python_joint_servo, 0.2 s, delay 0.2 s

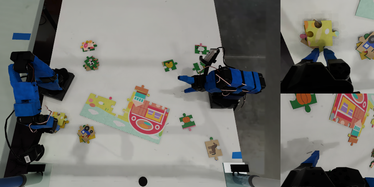R joints 2 -101 88 68 5, -4 -168 58, -2 58 -82, -7 81 58, 114. L joints 69 2 29 60 81, -178 276 30, 1 0 -100, -7 -100 0, 8. Camera -262 -18 636, 37 2 -93, 8 -100 1
right.servo_j([0.043, -1.764, 1.528, 1.192, 0.091])
right.gripper.move(0.114)
left.servo_j([1.211, 0.034, 0.501, 1.048, 1.414])
left.gripper.move(0.008)

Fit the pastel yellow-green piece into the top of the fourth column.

left.servo_j([0.931, 0.037, 0.422, 1.109, 0.687])
left.gripper.move(0.006)
